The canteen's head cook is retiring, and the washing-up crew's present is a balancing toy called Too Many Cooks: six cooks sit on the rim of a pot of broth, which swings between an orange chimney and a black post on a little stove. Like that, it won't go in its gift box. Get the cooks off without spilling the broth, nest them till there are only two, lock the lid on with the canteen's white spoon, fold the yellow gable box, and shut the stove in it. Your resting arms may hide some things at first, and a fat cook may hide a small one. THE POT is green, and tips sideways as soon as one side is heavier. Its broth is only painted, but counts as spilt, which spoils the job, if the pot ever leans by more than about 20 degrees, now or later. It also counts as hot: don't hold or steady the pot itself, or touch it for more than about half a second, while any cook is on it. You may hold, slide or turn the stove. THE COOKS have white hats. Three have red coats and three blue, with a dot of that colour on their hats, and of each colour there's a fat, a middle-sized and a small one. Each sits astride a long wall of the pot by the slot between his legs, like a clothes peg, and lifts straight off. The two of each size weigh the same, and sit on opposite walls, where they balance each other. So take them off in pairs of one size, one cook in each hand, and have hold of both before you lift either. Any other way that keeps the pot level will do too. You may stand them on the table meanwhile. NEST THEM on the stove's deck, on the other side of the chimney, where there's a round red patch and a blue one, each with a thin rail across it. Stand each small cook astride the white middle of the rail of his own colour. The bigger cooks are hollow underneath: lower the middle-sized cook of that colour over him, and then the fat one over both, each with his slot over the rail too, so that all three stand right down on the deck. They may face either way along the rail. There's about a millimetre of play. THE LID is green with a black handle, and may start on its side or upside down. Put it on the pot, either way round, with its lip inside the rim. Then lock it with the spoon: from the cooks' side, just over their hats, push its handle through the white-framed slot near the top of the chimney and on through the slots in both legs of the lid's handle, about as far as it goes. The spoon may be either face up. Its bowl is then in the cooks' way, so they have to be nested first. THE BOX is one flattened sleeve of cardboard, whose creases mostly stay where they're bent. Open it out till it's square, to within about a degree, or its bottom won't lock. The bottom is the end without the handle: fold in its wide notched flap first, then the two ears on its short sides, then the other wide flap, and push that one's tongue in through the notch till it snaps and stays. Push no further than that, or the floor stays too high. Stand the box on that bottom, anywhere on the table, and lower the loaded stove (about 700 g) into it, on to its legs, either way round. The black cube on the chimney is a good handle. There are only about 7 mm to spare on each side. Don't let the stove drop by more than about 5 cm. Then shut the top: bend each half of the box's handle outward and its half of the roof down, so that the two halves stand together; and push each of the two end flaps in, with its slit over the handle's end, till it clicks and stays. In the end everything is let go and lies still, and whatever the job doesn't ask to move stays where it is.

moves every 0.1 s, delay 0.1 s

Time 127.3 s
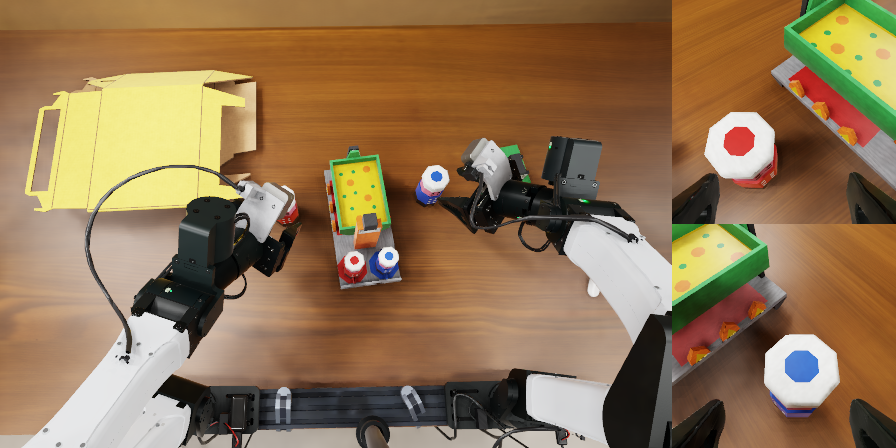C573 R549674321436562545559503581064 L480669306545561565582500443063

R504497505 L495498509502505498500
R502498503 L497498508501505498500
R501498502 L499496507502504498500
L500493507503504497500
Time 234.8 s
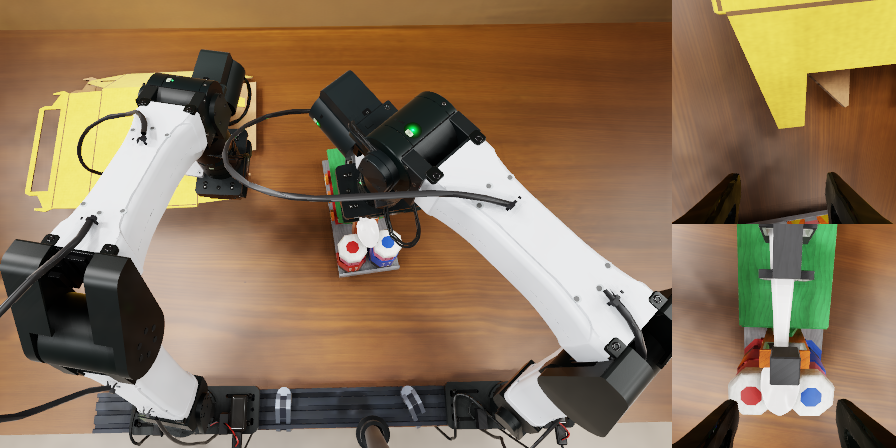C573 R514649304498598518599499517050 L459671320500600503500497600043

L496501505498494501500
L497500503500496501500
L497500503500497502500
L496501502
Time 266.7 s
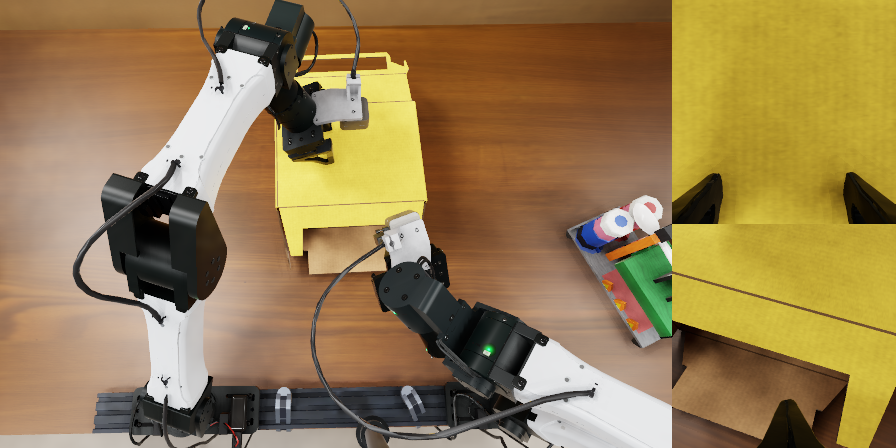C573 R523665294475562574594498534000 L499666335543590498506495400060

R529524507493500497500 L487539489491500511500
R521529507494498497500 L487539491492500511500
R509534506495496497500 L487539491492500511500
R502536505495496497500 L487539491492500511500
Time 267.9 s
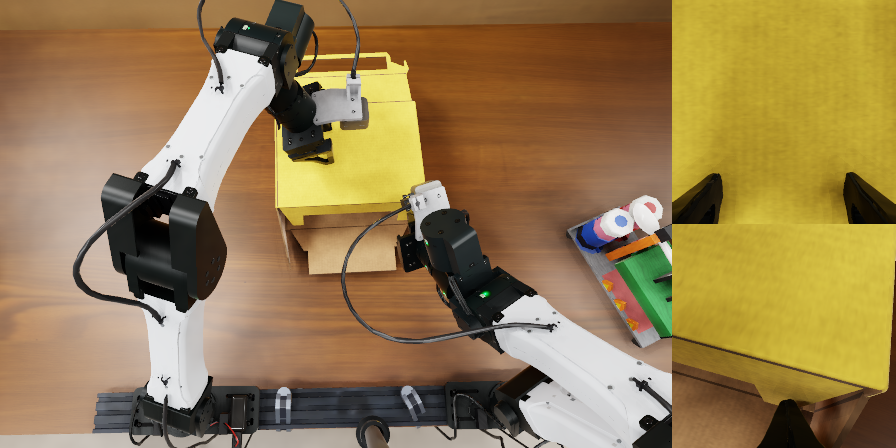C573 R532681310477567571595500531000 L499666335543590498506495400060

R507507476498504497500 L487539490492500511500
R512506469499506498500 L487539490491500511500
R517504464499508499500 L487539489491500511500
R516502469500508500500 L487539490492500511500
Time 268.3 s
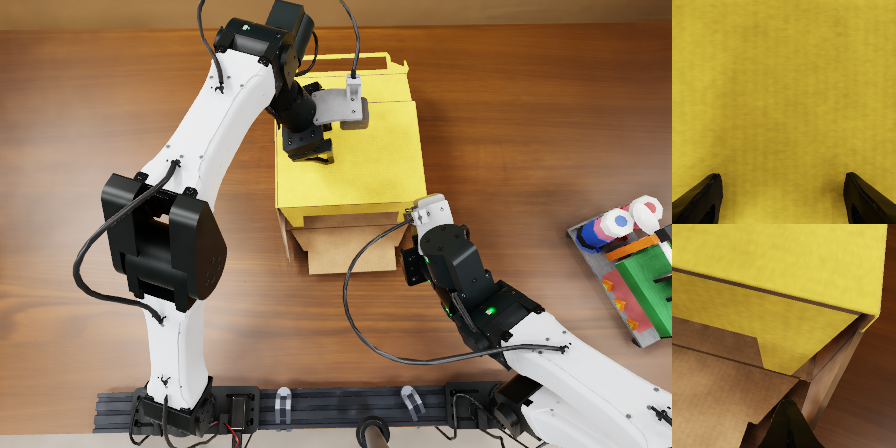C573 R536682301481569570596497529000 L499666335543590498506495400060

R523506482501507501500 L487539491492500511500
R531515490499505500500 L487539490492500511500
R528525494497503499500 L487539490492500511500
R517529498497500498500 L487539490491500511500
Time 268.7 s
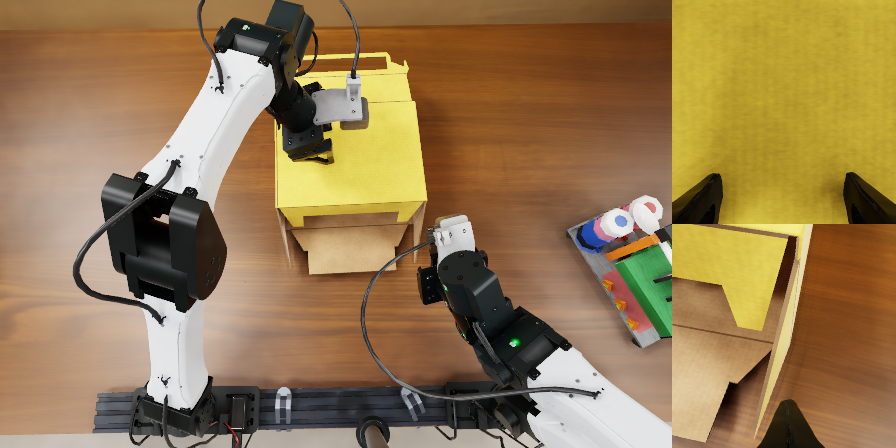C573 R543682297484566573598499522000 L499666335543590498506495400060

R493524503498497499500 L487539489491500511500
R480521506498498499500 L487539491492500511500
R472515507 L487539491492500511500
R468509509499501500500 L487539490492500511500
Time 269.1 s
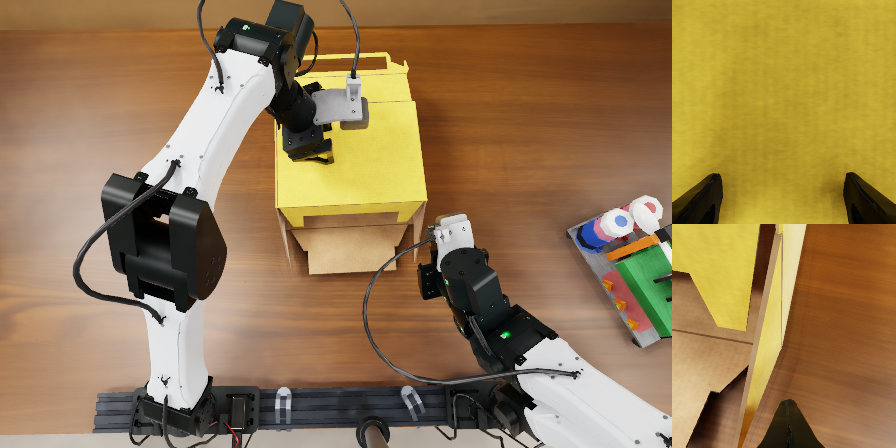C573 R540689300483567572597498524000 L499666335543590498506495400060

R468499518502503501500 L487539490492500511500
R469495524502503501500 L487539490492500511500
R474496523501503501500 L487539489491500511500
R477495522502503501500 L487539489491500511500
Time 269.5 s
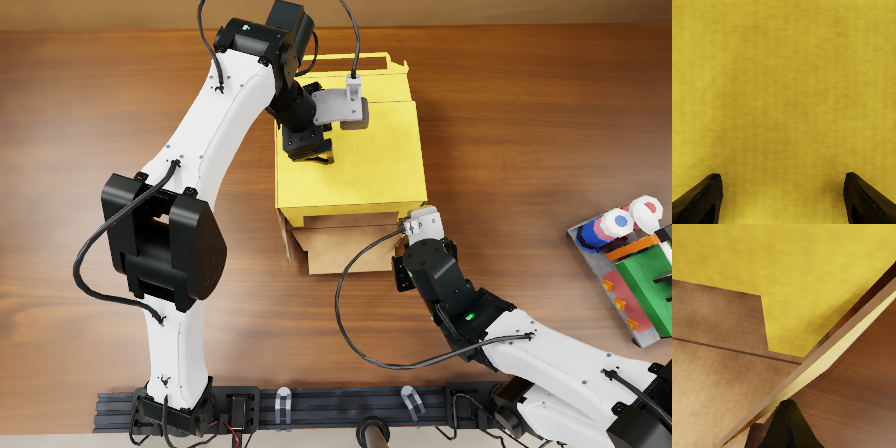C573 R532690304484567572597498524000 L499666335543590498506495400060

R482492511502502502500 L487539490492500511500
R484489500 L487539491492500511500
R476483488502499502500 L487539490492500511500
R470478482503498503500 L487539490492500511500
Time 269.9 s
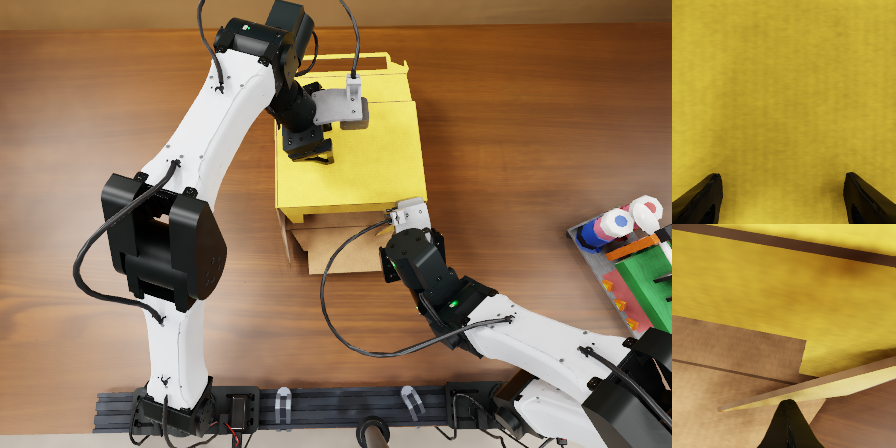C573 R527689306484568572597497524000 L499666335543590498506495400060

R471476485505500504500 L487539489491500511500
R468480491506499504500 L487539489491500511500
R463485494505497504500 L487539490492500511500
R457488494505495503500 L487539491492500511500
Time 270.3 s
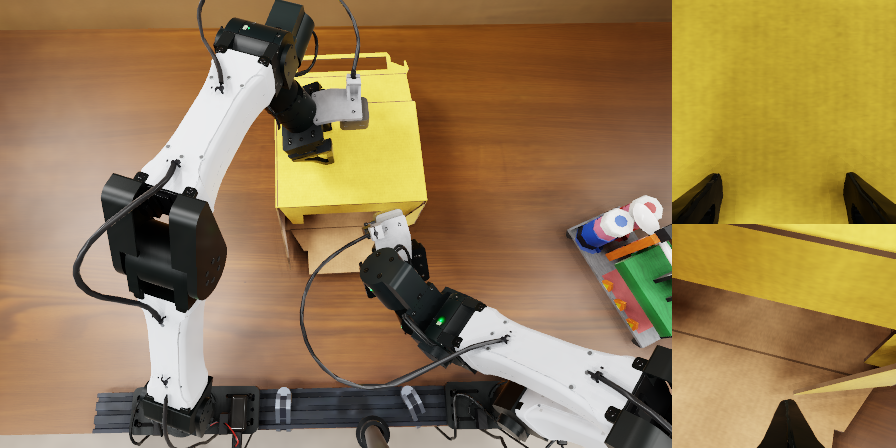C573 R517684300479565572595498530000 L499666335543590498506495400060

R467493496503497502500 L487539490492500511500
R467494495503496501500 L487539490492500511500
R463494495504494501500 L487539490491500511500
R455493493505491500500 L487539489491500511500
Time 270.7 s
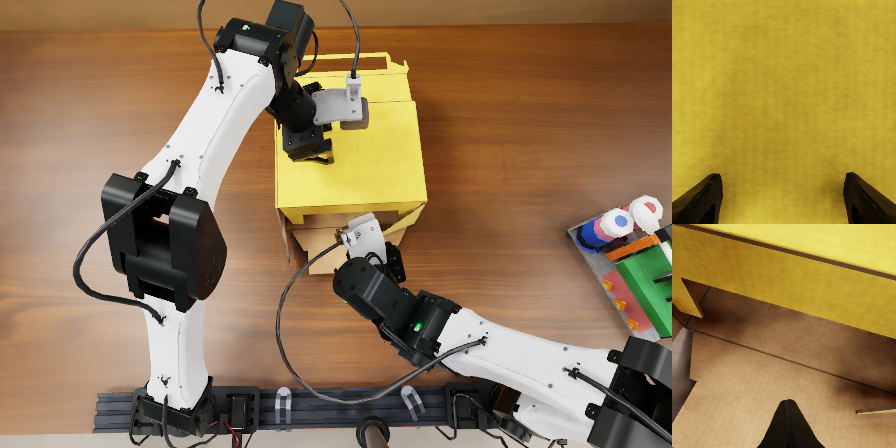C573 R506681298472563573593499537000 L499666335543590498506495400060

R463495494504493499500 L487539490492500511500
R463496494504493499500 L487539491492500511500
R460497494504493499500 L487539490492500511500
R454497493504492500500 L487539490492500511500
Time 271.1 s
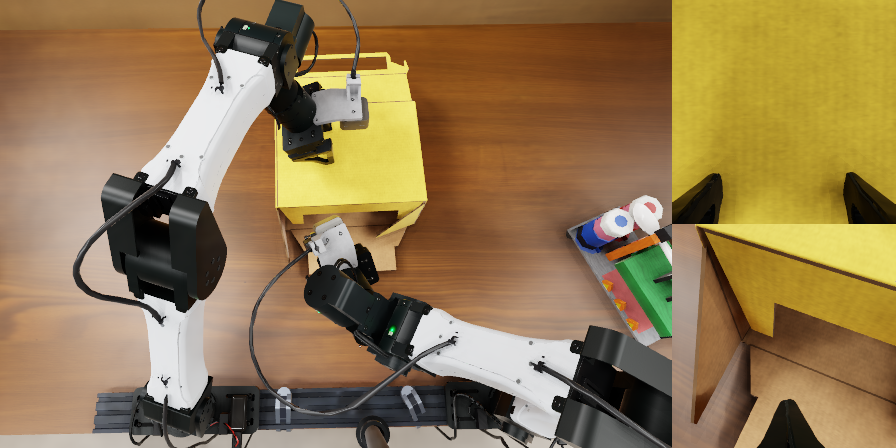C573 R492679296464560572589499546000 L499666335543590498506495400060

R467499494504494499500 L487539489491500511500
R467504496503496499500 L487539489491500511500
R463509497503497498500 L487539490492500511500
R466509497502498499500 L487539491492500511500
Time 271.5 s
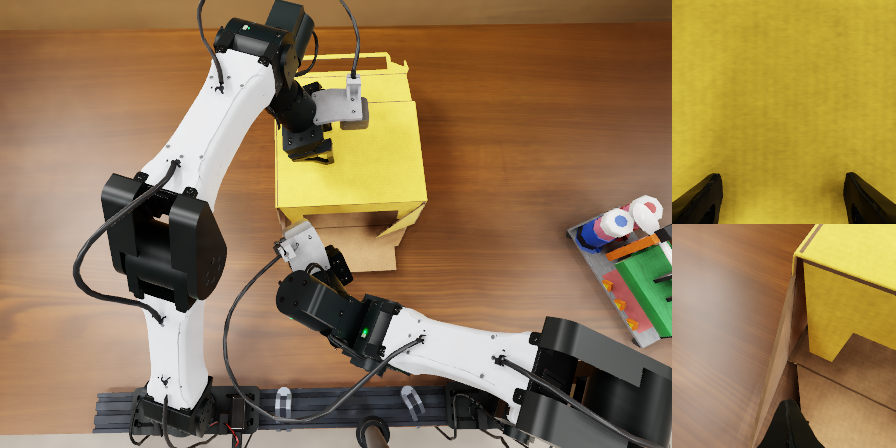C573 R483679295459558571586499551000 L499666335543590498506495400060

R475514500 L487539490492500511500
R483518505 L487539490492500511500
R500526506501503497500 L487539489491500511500
R517531506499506496500 L487539489491500511500
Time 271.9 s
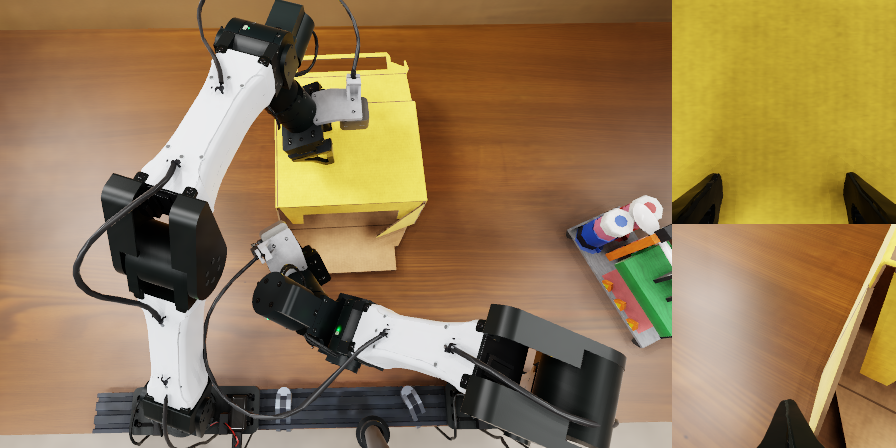C573 R475683296458557570585499552000 L499666335543590498506495400060

R526530506499507495500 L487539490492500511500
R537527508499512495500 L487539491492500511500
R541520510499517495500 L487539490492500511500
R536510519501521498500 L487539490492500511500
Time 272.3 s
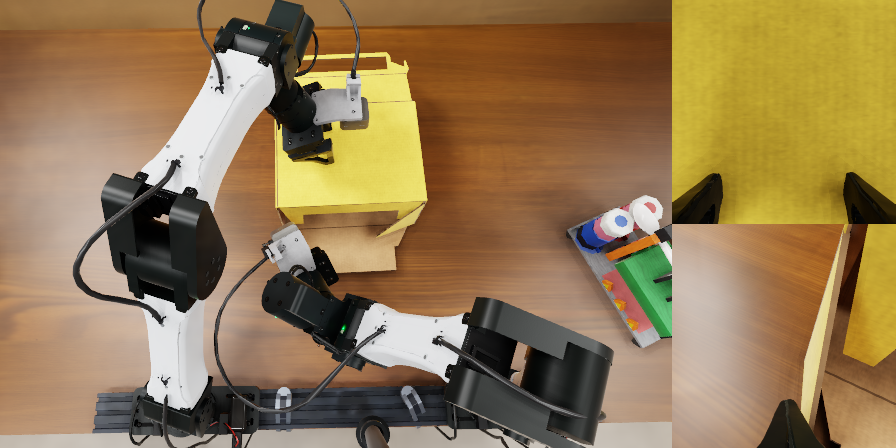C573 R481688297462558572588498548000 L499666335543590498506495400060

R528500527502522502500 L487539490491500511500
R525499529503521502500 L487539489491500511500
R523499529503520501500 L487538490492500511500
R519502511503512497500 L487539491492500511500
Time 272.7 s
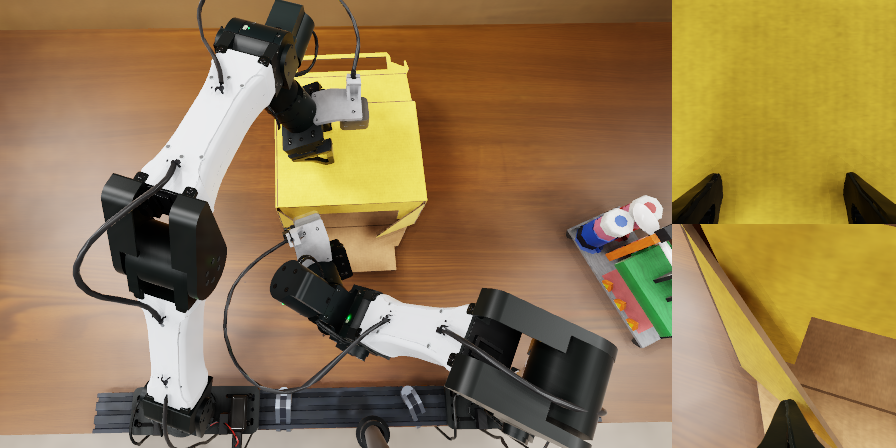C573 R489689304475558577595498532000 L499666335543590498506495400060

R519505495503505492500 L487539491492500511500
R522500480504498486500 L487539490492500511500
R525494470505494482500 L487539490492500511500
R521487467507489480500 L487539490491500511500
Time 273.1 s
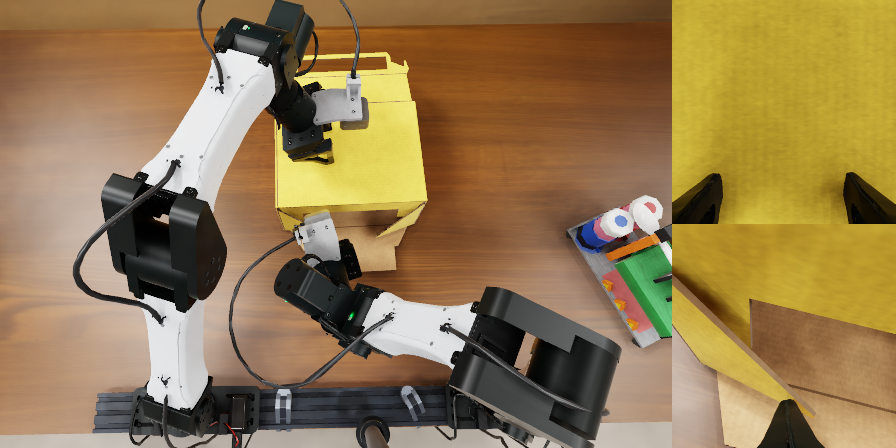C573 R496690301484560578595487530000 L499666335543590498506495400060

R517484470509487480500 L487539489491500511500
R519492477508486478500 L487539491492500511500
R520497481508486476500 L487539491492500511500
R520500485507485475500 L487539490492500511500
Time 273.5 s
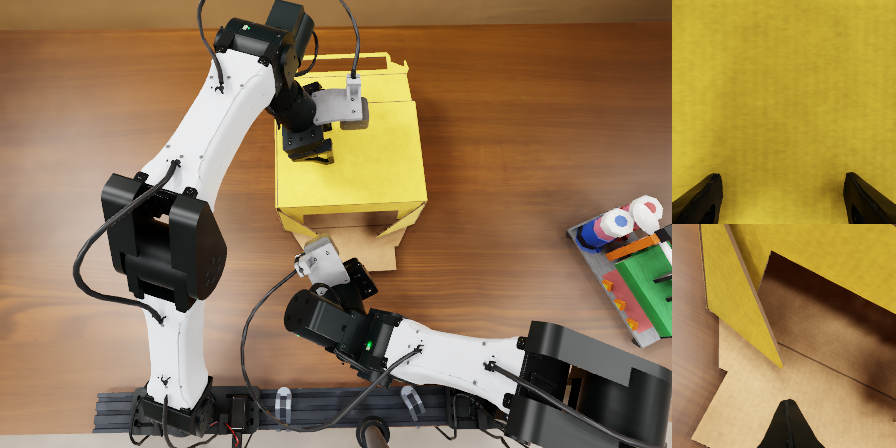C573 R500685294483558580585468541000 L499666335543590498506495400060

R520501485507485475500 L487539490492500511500
R519501486507485475500 L487539490492500511500
R519502486507484475500 L487539489491500511500
R519502486507484475500 L487539489491500511500
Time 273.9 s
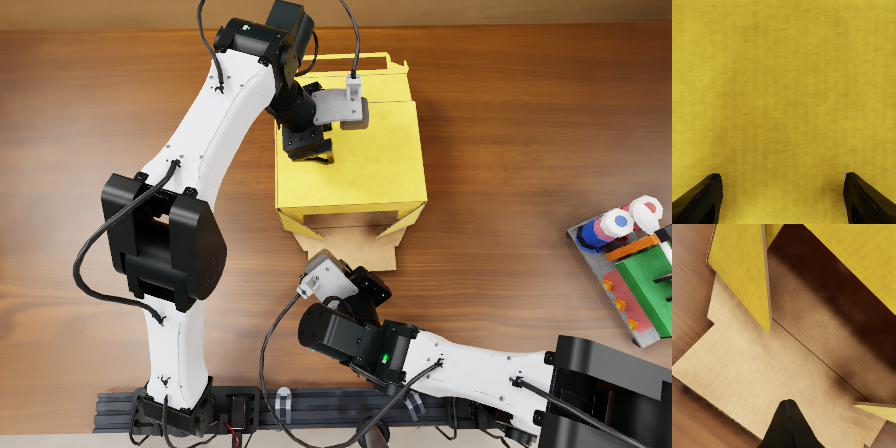C573 R506685290483558580569449552000 L499666335543590498506495400060

R519502486507484475500 L487539490492500511500
R518502486507484475500 L487539491492500511500
R519503487507484475500 L487539490492500511500
R517505489507484475500 L487539490492500511500
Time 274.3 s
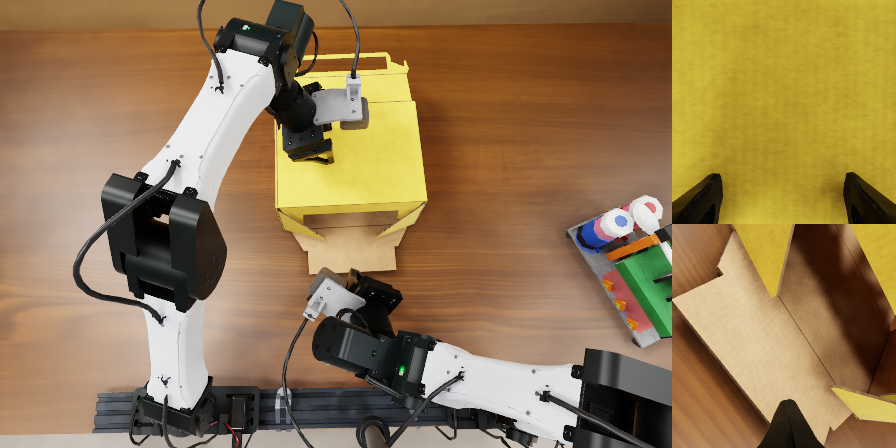C573 R511685286483558580547433558000 L499666335543590498506495400060

R516507491507484475500 L487539489491500511500
R515511492507484474500 L487539489491500511500
R515514493506485473500 L487539490492500511500
R514514494506485473500 L487539491492500511500
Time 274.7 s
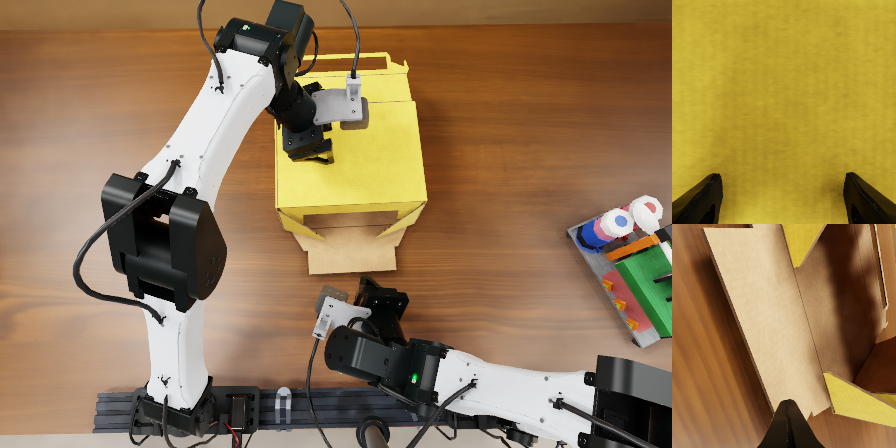C573 R515688285483558580524424560000 L499666335543590498506495400060

R515515495506485473500 L487539490492500511500
R512516497505486476500 L487539490492500511500
R510517500505488478500 L487539489491500511500
R506516502504492484500 L487539489491500511500
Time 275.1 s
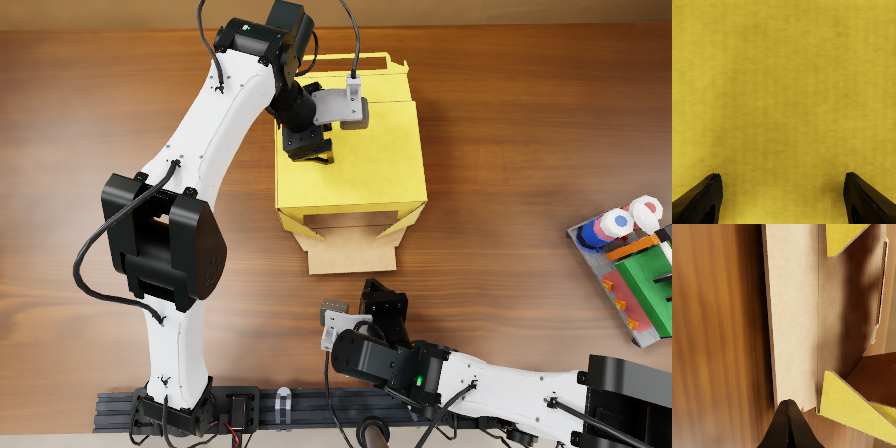C573 R517690284483557580500419558000 L499666335543590498506495400060

R506516502502495488500 L487539490492500511500
R506515502501497491500 L487539491492500511500
R506514503501499494500 L487539490492500511500
R505515503500499495500 L487539490492500511500
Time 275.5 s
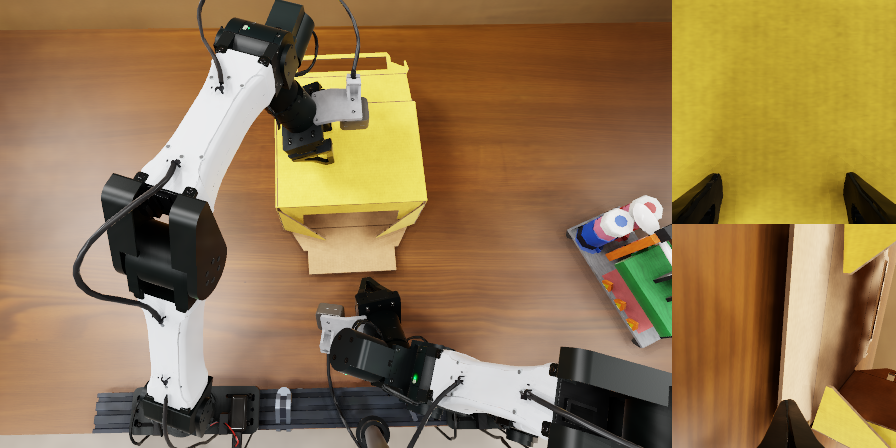C573 R515692286482555581492417555000 L499666335543590498506495400060

R507515501500499495500 L487539489491500511500
R508513499499499494500 L487539489491500511500
R508512497499500494500 L487539490492500511500
R508510497499500495500 L487539491492500511500
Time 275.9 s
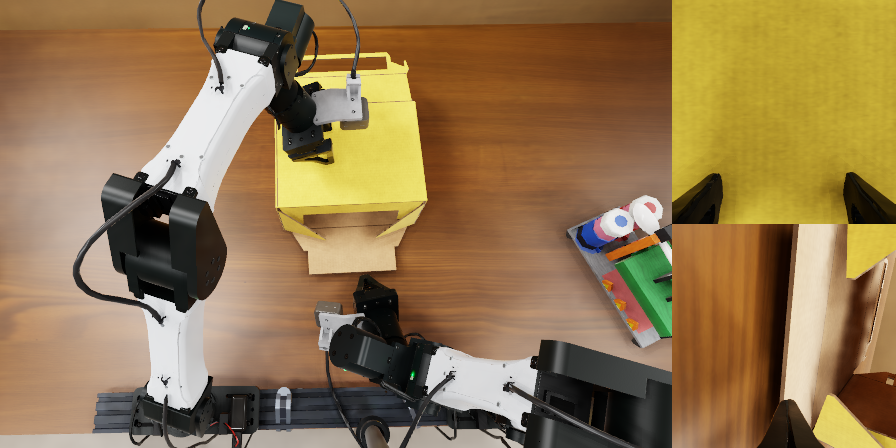C573 R514693286482555582491416554000 L499666335543590498506495400060

R508510498499500496500 L487539490492500511500
R507509498499500496500 L487539490492500511500
R506508498499500496500 L487539490491500511500
R504504499 L487539489491500511500
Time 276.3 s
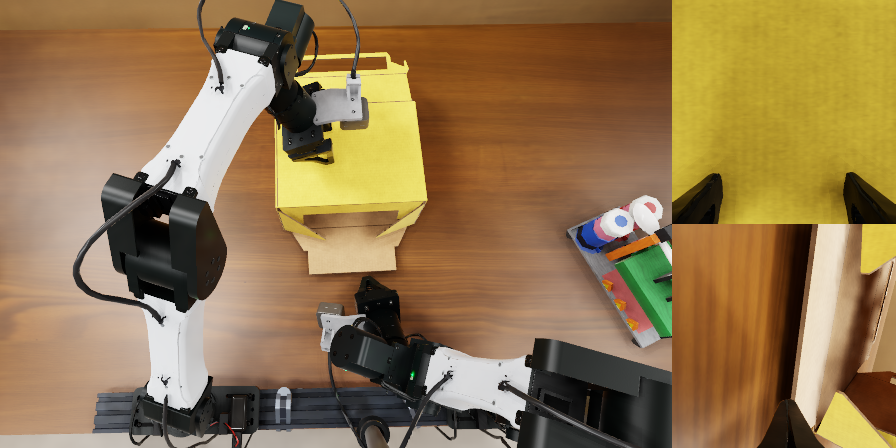C573 R516695286483556581488417555000 L499666335543590498506495400060

R503503499 L487539490492500511500
R502502499 L487539491492500511500
L487539490492500511500
L487539490492500511500
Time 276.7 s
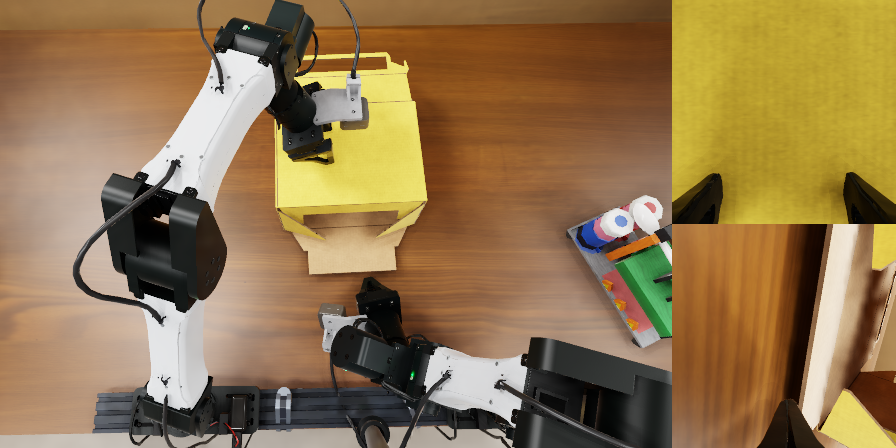C573 R516696286484557581487418555000 L499666335543590498506495400060

L487539490491500511500
R500500502 L487539488491500511500
R500501504 L487539489491500511500
R497501511500500501500 L487541487490500511500
R495499516 L486542486489500512500
R490495519501499502500 L486543483488500512500
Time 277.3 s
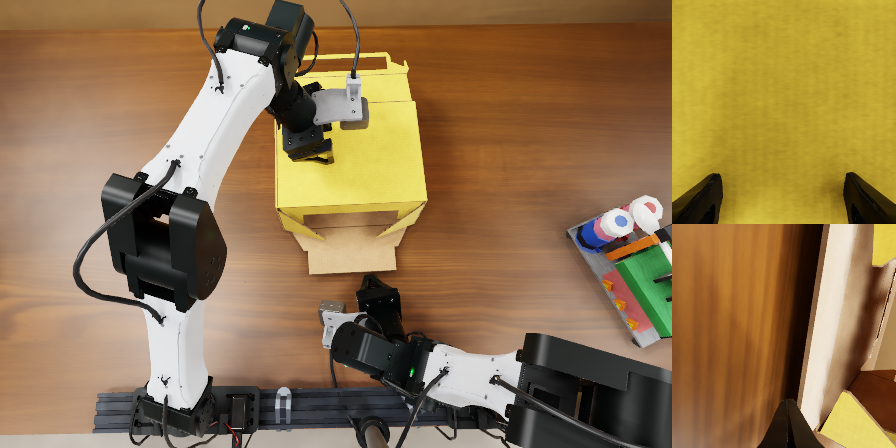C573 R517696288485556581488417555000 L499666335543590498506495400060

R484488522501498504500 L486544482487500512500
R483480520502498504500 L486545480486501513500
R484473517502498504500 L485546478485501513500
R486467514502498504500 L485548476484501513500
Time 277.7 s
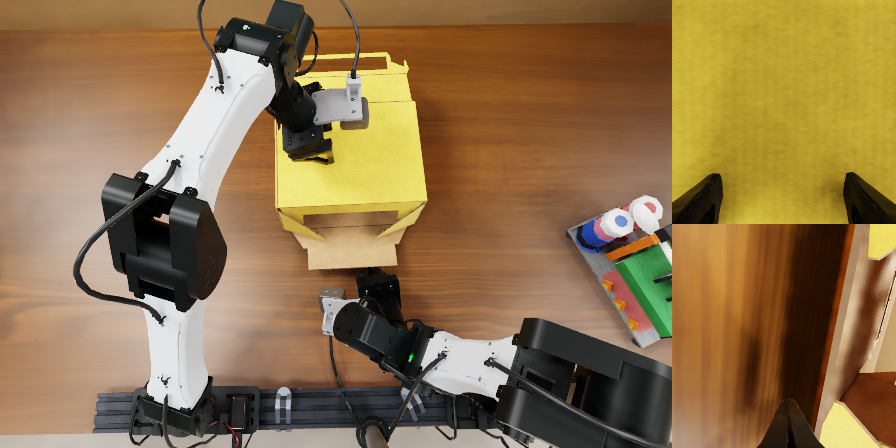C573 R517696293486558581486418556000 L499666336543590498506494400060

R486459514503499506500 L485549474484501514500
R485457518503499508500 L485550472483501514500
R485457521503499508500 L484551470481501514500
R486460525503499507500 L484551471482501514500
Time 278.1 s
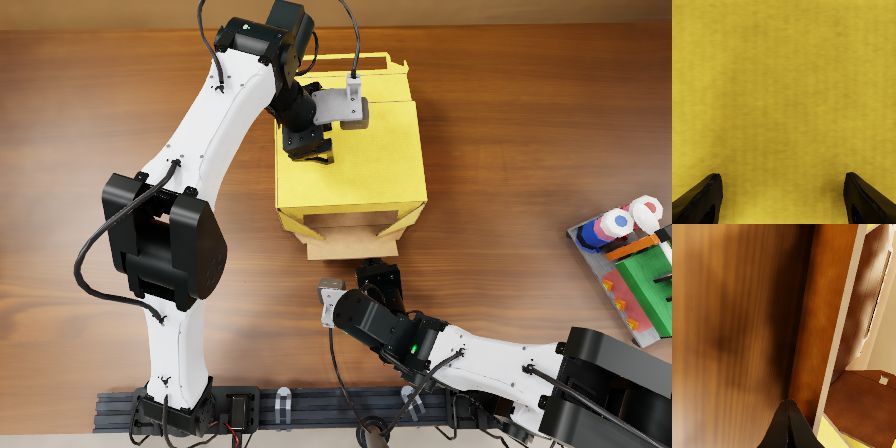C573 R517690295486559579485419557000 L499666336543590498506494400060

R486458530505499507500 L484551471482501514500
R486462533505499506500 L484551471482501514500
R487468533503498504500 L484550471482501514500
R486471534504498505500 L485550471482501514500
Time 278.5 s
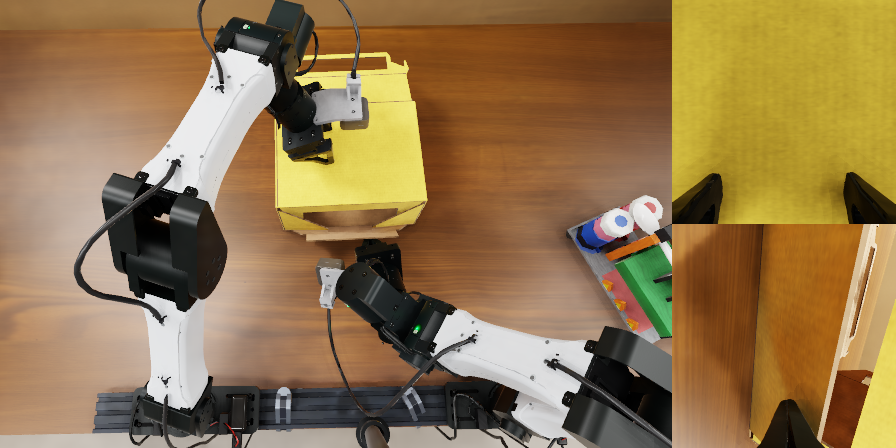C573 R516684303486559580487419557000 L499666335543590498506494400060

R486472534504498505500 L485550471482501514500
R486475529505498505500 L484550471482501514500
R488480525504498504500 L484551471482501514500
R490484522504498504500 L484551471482501514500
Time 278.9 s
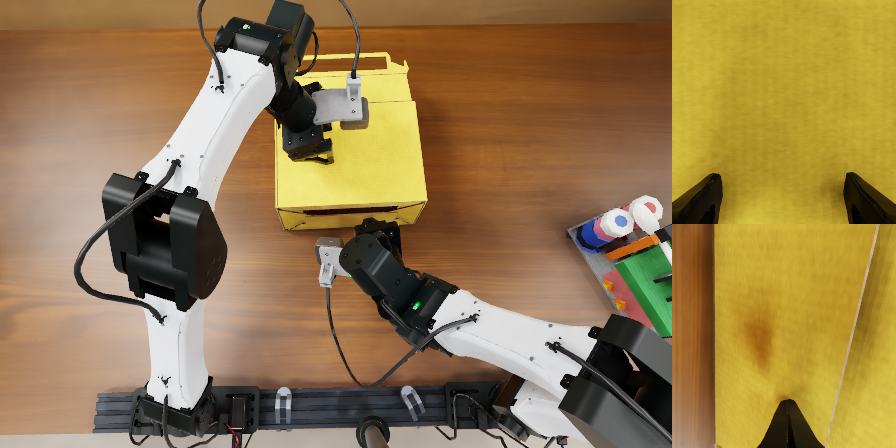C573 R516682309486559580487419557000 L499666335543590498506494400060

R491486521503499504500 L484550471482501514500
R491487517503499503500 L485550471482501514500
R492488517502499503500 L485550471482501514500
R493490518502500503500 L484551471482501514500
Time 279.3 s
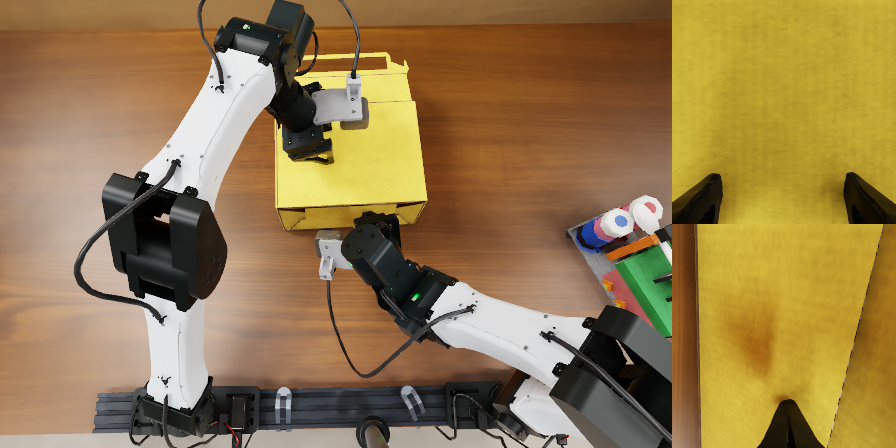C573 R515682312485559579485419557000 L499666335543590498506494400060

R494490519502500503500 L484551471482501514500
R495492519502500503500 L484551471482501514500
R495491517502500503500 L485550471482501514500
R496491514502500503500 L485550471482501514500
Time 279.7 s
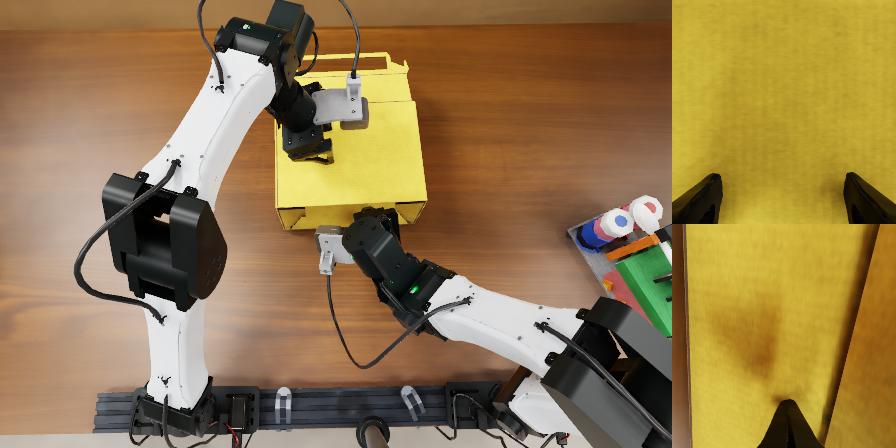C573 R515683314485559579485420558000 L499666335543590498506494400060

R495490512502500503500 L484550471482501514500
R496490512502501503500 L484551471482501514500
R495490511503501503500 L484551471482501514500
R495490511503501503500 L484550471482501514500
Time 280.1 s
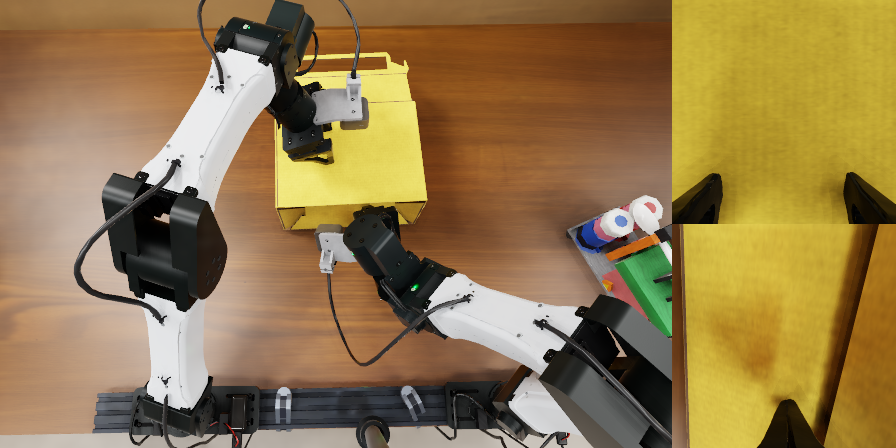C573 R515683315485560579485420558000 L499666335543590498506494400060

R496490509503501502500 L484550471482501514500
R496490508502500502500 L485550471482501514500
R496490506502500502500 L485551471482501514500
R497492504 L484551471482501514500
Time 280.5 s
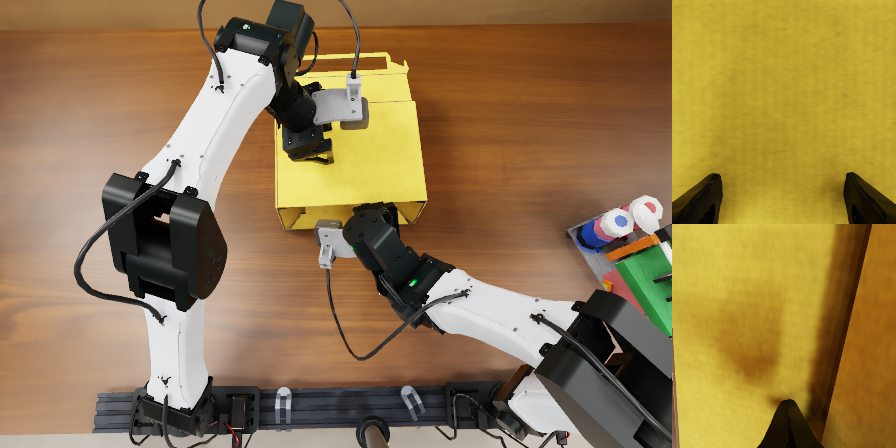C573 R515682317484559579487419557000 L499666335543590497506494400060

R498495501 L484551471482501514500
R498495501 L485550471482501514500
R502500490501500500500 L487541476485500511500
R506504479500501498500 L489532480487500508500
R508504468 L491520487491499504500
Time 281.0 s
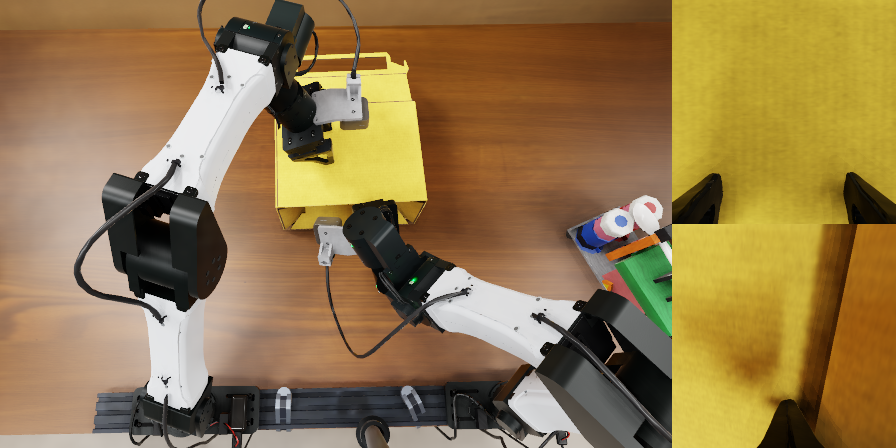C573 R515682317485558580487419557000 L499666335543590497506494400060

R511503459 L492508495495498501500
R512507462 L493504497497498500500
R519510463497504500500 L496489498498498496460
R526513461494505501500 L496475501499497491460
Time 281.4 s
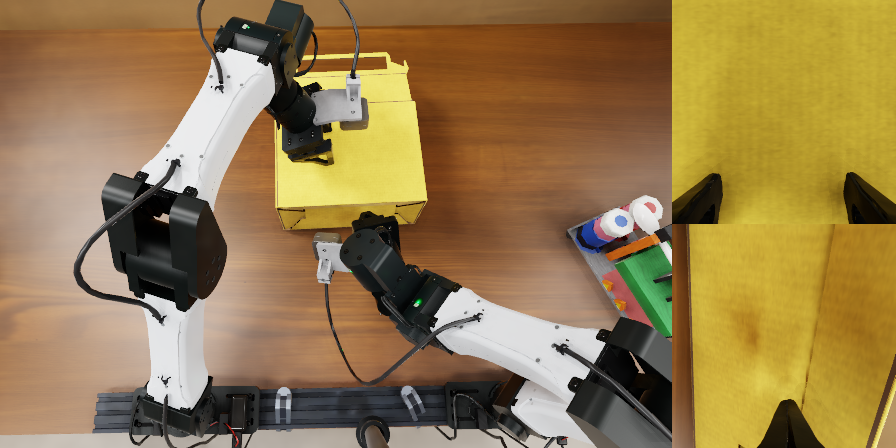C573 R515679309485557581487418555000 L499666334544590495506492401039

R523513467495504501500 L497476503501497492461
R530512477491506506500 L496475505501495491479
R541515483486509509500 L495476502498493492495
R536517484486507508500 L495477502499493493500
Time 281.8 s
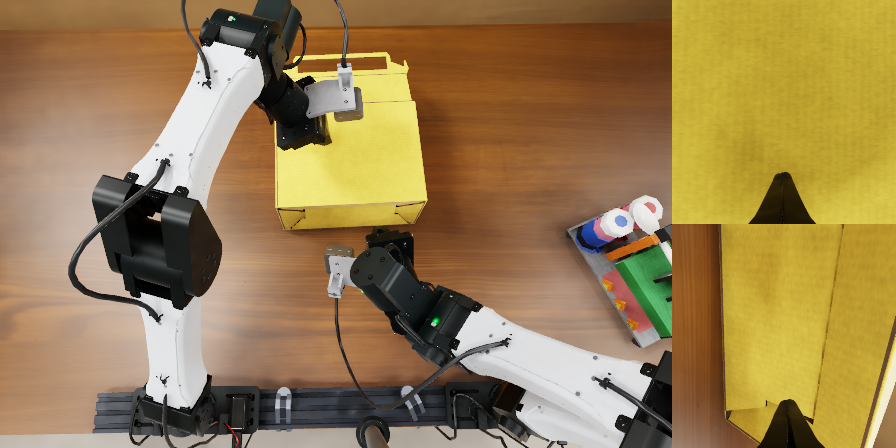C573 R522678303487560579492420559000 L499661335550586495509489401000

R534516486485507511500 L493484504497490495500
R536519484481507513500 L491491503493487497500
R536511490481509516500 L488493504490482497500
R525503496482509520500 L486496505488479497500
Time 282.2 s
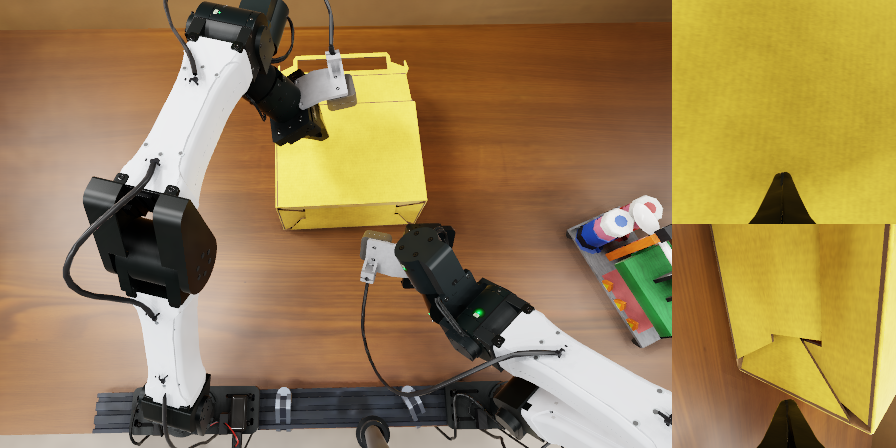C573 R535676304490567573509427568000 L497658336555583495518483403000

R515506498481508520500 L485498505486477498500
R508505500481508521500 L485499504484477498500
R503509500480508521500 L486500504484477498500
R500513500478508520500 L486500505484476498500
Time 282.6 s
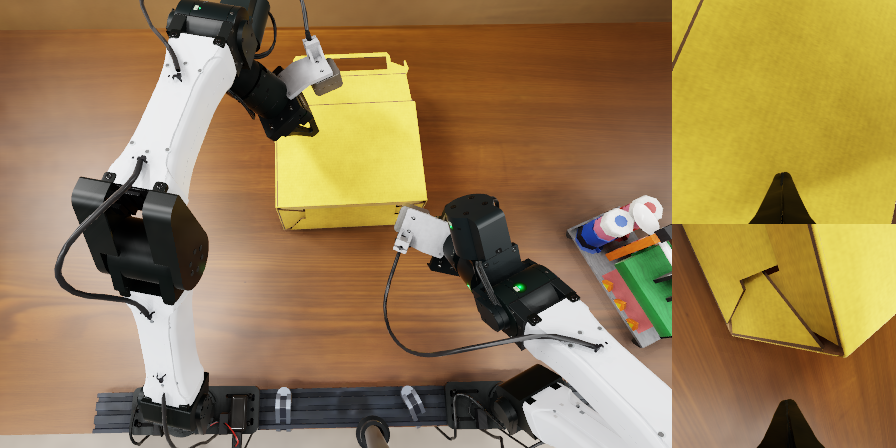C573 R545675307488576564531442575000 L493657338558581497538470412000

R498513500478508521500 L485501505483476498500
R497511501479509521500 L485501504483476498500
R497510501479510521500 L485502505483477497500
R497510501479510521500 L485501505483477497500
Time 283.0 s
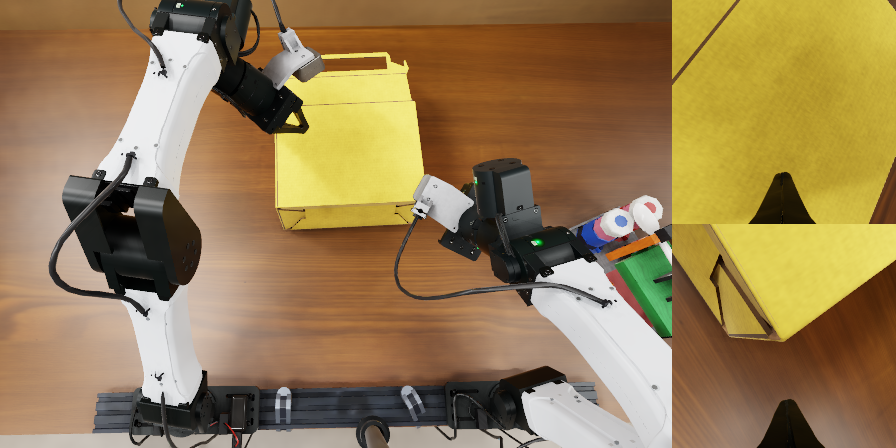C573 R548676311482584551549463579000 L489657339561579498555456429000

R497509501479510521500 L485501504483477497500
R497509501479511521500 L485501504483477498500
R496508502479511521500 L485500504483477498500
R496508502479511521500 L485501504482477498500
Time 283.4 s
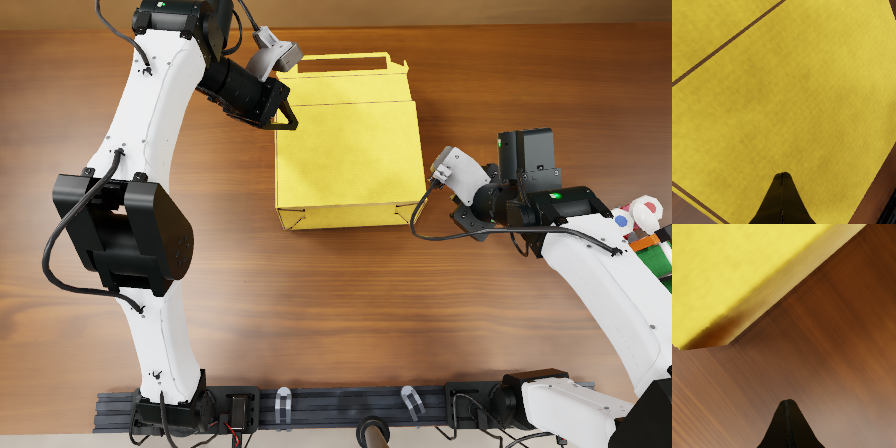C573 R551676316474589538564486576000 L485657341563577499567444452000

R496507502479511521500 L485501504482478497500
R496506502479512521500 L485501504482478497500
R496506502480512521500 L485501504483478497500
R496505503480512522500 L485500504483478497500
